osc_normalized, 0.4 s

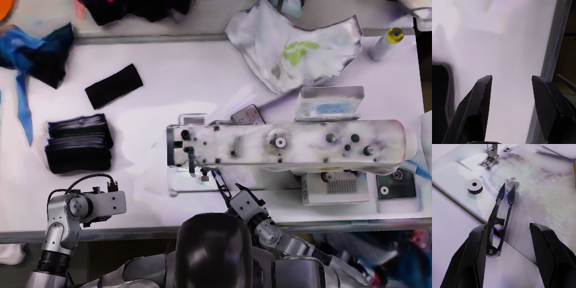R 165 -34 45, 65 52 -56, 64 -77 2, 36. L 129 269 98, 2 -26 -97, -99 -13 1, 36. Camera 125 8 1104, 15 0 -99, 0 -100 0

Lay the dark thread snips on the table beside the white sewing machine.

[0.004, 0.005, 0.000, 0.002, -0.006, 0.019, 0.12, 0.002, 0.000, 0.001, -0.003, 0.008, -0.004, 0.12]
